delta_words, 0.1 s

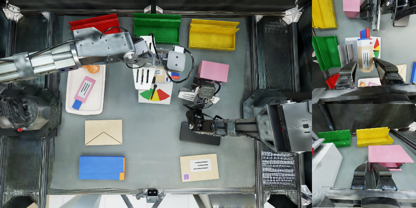R 188 679 163, 14 34 93, 99 1 -15, 4. L -5 566 150, 26 97 -1, -8 1 -100, 51. Camera 705, 2 100 7, 100 -2 0

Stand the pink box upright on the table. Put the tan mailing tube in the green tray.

R right 2 tipaway 0 close 4 L up 1 tipaway 0 close 11
